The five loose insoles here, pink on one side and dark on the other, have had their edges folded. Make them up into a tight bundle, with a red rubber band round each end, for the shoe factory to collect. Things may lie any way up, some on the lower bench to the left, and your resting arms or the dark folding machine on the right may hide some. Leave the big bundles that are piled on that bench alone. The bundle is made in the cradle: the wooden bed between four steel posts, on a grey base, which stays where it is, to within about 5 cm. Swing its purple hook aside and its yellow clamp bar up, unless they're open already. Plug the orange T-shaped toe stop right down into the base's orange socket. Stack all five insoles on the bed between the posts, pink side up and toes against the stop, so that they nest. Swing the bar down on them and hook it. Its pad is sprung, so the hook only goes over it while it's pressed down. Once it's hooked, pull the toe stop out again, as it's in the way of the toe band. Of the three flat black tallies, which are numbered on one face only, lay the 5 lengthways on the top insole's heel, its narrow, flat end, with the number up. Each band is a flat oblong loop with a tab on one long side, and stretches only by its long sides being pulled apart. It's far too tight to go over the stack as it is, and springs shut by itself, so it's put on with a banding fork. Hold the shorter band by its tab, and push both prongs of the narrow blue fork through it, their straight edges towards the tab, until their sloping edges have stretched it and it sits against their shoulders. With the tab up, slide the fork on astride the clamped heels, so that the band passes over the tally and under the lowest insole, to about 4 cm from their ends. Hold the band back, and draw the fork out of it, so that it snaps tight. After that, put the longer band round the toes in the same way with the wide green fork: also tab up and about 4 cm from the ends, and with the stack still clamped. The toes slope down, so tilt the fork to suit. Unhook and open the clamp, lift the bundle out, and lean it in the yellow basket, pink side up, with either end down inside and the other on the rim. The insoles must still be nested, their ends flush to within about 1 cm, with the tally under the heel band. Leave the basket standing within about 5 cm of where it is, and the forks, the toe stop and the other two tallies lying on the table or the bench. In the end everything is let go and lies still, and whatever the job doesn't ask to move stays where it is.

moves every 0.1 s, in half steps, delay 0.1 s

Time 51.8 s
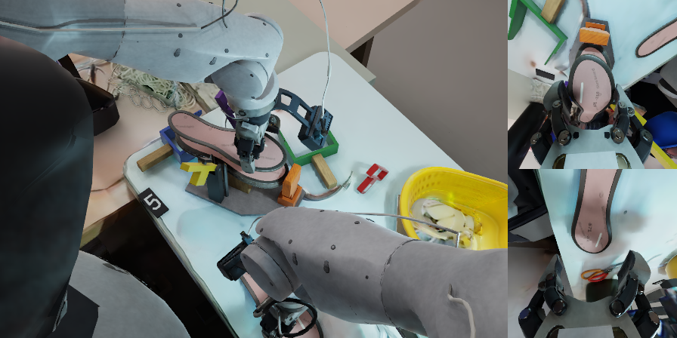C558 R517722322508600499573495569103e551603283 L501704390505600503471505405080e435602364

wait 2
R501514502499498498500 L504512500497502499490
R504526502501496497500 L507524500494504499490
R506540501 L504538500
R507548500500498496500 L503542498
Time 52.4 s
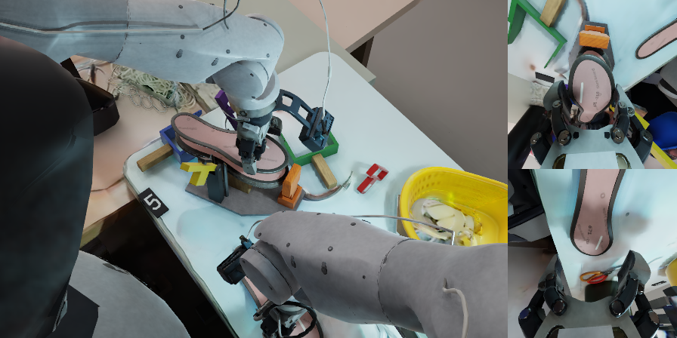C558 R517726322509600500571494570103e551606286 L503707390506600501469503405080e435605364

R504544500 L502536499
R503536501 L500528500
R502518503 L498516501
R501506502 L498508501
